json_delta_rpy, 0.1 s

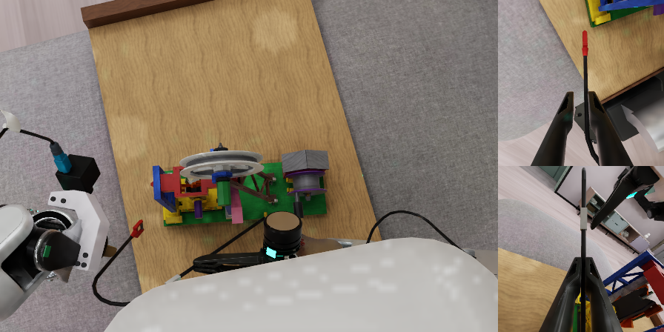R 185 69 126, 26 97 -6, 74 -16 65, 3. L 226 184 133, -9 -21 -97, -37 -90 23, 13. Camera 163 17 781, 19 -4 -98, -20 -98 0

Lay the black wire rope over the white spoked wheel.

{"right": {"position": {"x": -0.3, "y": -3.1, "z": 5.2}, "grip": 0.00}, "left": {"position": {"x": 0.2, "y": -0.2, "z": 0.3}, "grip": 0.33}}
